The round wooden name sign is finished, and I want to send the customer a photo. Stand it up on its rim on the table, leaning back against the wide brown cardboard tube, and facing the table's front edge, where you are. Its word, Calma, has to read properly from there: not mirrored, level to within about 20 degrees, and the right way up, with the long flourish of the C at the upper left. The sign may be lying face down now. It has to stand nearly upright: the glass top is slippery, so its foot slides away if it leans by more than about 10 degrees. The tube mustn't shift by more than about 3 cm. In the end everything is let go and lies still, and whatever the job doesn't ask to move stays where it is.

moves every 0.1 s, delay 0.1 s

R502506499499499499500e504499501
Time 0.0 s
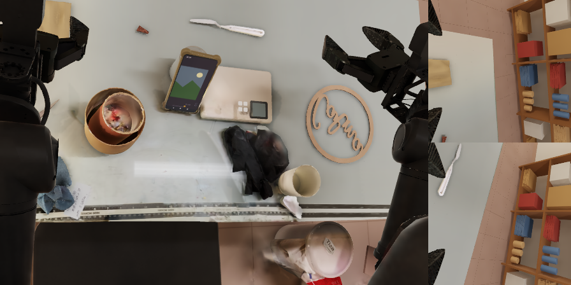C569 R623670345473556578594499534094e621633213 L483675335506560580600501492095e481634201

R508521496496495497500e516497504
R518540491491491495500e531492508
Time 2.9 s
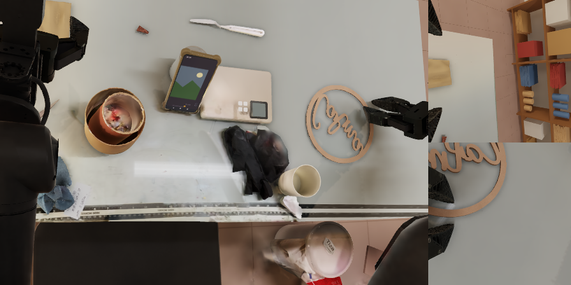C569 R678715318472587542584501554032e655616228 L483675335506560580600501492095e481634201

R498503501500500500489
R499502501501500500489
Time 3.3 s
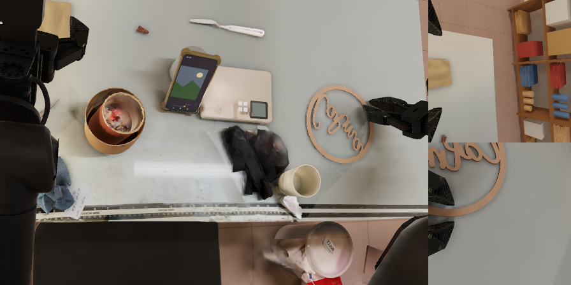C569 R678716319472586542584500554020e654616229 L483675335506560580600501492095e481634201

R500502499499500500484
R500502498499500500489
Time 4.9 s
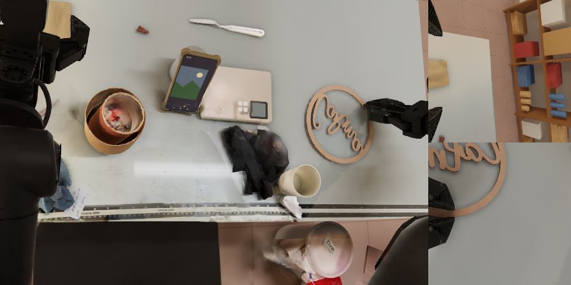C569 R676715317470587539584504554011e654616230 L484674334505557582599505491091e481634198

R475482502491496507490 L530494479509506510481e480487468
R485484506495497504490 L523500483505504506488e478489479
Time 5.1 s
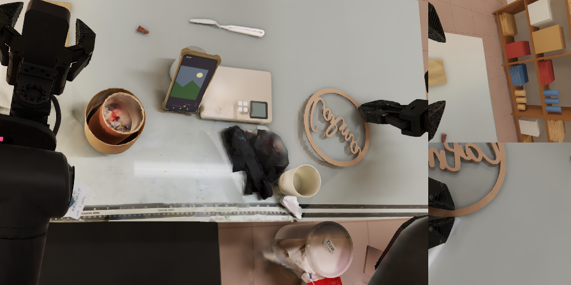C569 R671714315465588531582513555011e655615231 L489672332504551586599512488078e479632193

R484482508496497504490 L524499482505506506483
R478482502493497506490 L526492481509506509486
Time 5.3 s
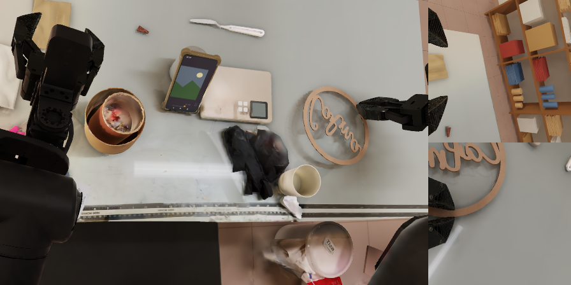C569 R668712315461588526581519556011e655614233 L493671328504548588597518486069e474630188

R480482506495497505490 L526498480506505507489
R480483504495497505490 L526498479507505507483
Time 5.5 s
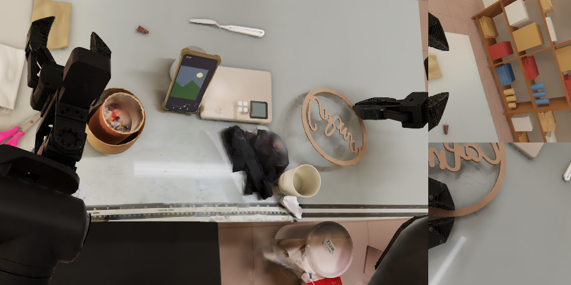C569 R663709314457588520579526556011e655614234 L498669325505542591596525484060e473628184

R476483500493497506490 L527493479510505510486e487489484
R481485503495497504490 L524501479506504507489e489491489
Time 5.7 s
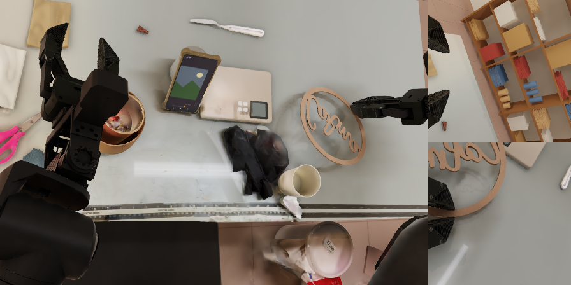C569 R659707313453587515577533555011e655613236 L502667322504535593593532484052e471626181

R480486502495497503490 L524500479507505507483
R475485498493497504490 L525494478511505509486
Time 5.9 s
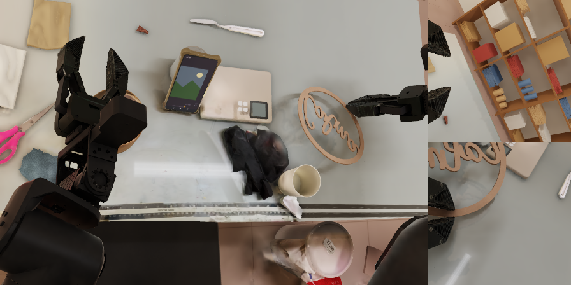C569 R654705312449586508575539554011e655613238 L507665317505528596590539483042e469624179

R479487501496497504490 L522500480507504507489
R479488500496497504490 L522501480507504506495
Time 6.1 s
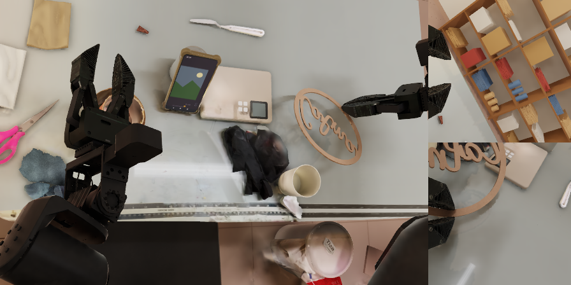C569 R650703311447585504573543553011e654613239 L511665314507523597588544483035e468623178

R474488495494497505490 L525495478511505508500
R478489499496496504490 L523500479507505507500
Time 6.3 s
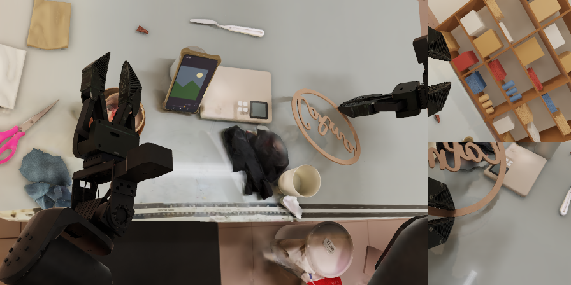C569 R646702309444583500571548552011e654613240 L515663310508516598585550485032e468623177

R477490498496496503490 L523500479507505506500
R472489494494497504490 L525495478511505508500
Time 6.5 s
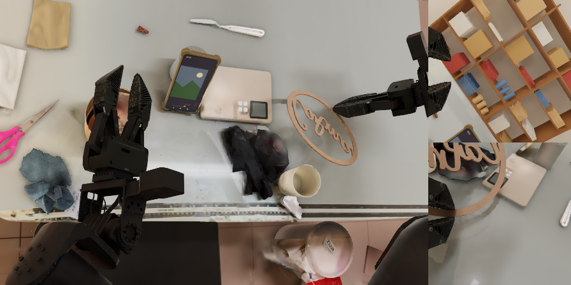C569 R641700308442581494568553551011e653613241 L520661305511508599582556486032e467622176

R475490496495497504490 L523500480508504506500
R475490496495497504490 L523499480509504506500
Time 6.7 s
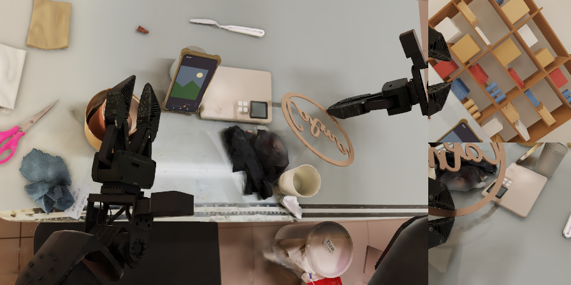C569 R635698306439579489566557549011e652613243 L525661300514503599578561487032e467622176

R471488493494497505490 L525494479512505508500
R475490495496497504490e502495507 L522498482508505506500
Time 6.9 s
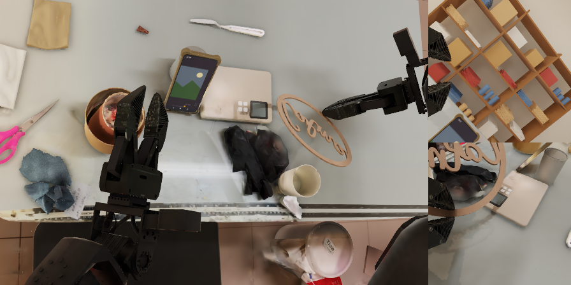C569 R631697304438577485564561547011e652613243 L528660297516496599575565490032e467622176

R475490495496496503490e503493508 L521497482509504506500
R475488492494496503490 L524494478513505507500
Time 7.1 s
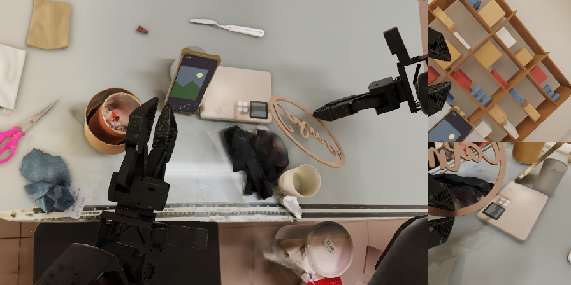C569 R625696302436574480561565545011e652612245 L533658293520488597571570494032e468623176

R477489495495497504490 L521498482509504505500
R475491494495497504490 L520498483509504506500
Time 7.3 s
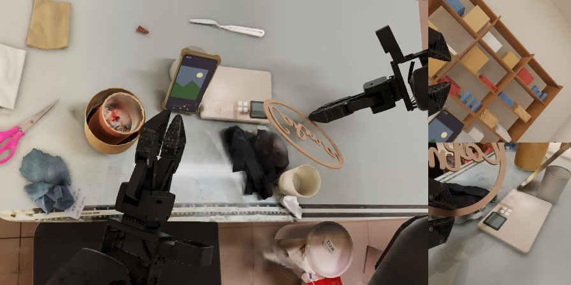C569 R621694300435572476559568543011e652612246 L536658289523483596569573497032e468623177

R470490491494497504490 L524494479512505507500
R475491493496497504490e501495508 L519497482508505505500
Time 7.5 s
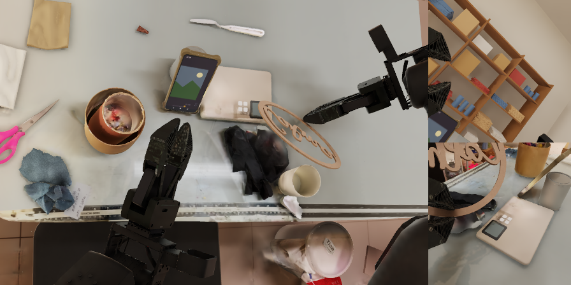C569 R616693298433569472557572540011e651612247 L540657285527476593565576501032e469624178

R475491493496497504490e502493509 L520497482509505505500
R476490491495497503490 L523494477513505507500
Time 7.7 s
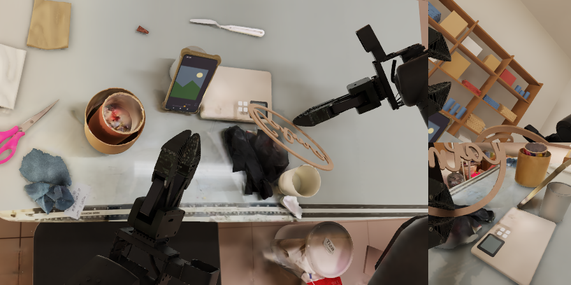C569 R610692296431565468553575538011e650612248 L544656281531471591563578503032e470624178

R477491494496497503490 L519498482509504506500
R476491493496497504490 L518497484508504505500
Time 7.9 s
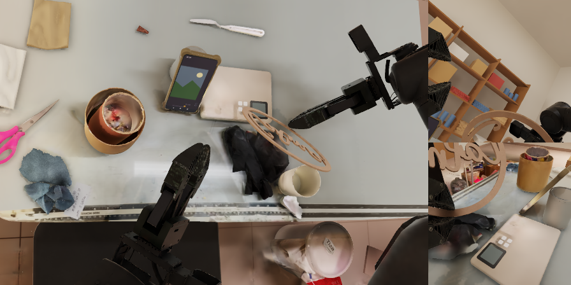C569 R606691293431563464552578536011e650612250 L549655276535465587559580508032e471625179

R475490492496497504490 L519495483510505506500
R475491492496497504490e498495510 L519497483509505505500
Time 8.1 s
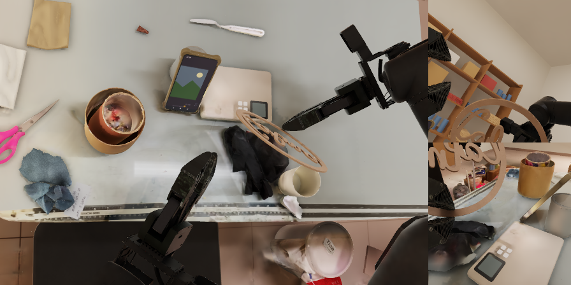C569 R602689291430560461550580533011e648612251 L552654273540461583556582512032e471626180

R484493497498498502490e501492510 L510499491506502503500
R492494500499498500490 L509499493505502502500
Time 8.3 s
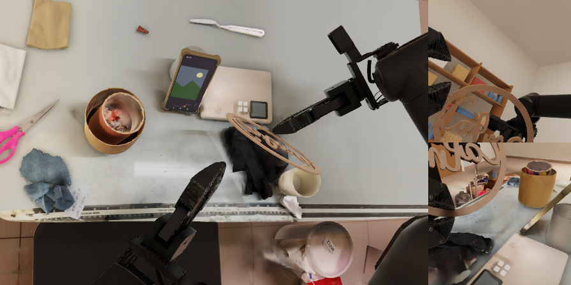C569 R596688289429556457547583531011e648611252 L555653269543457579554583516032e472627181

R491494499499499502490 L510498492505502503500
R487494497498498503490 L509498492505502503500
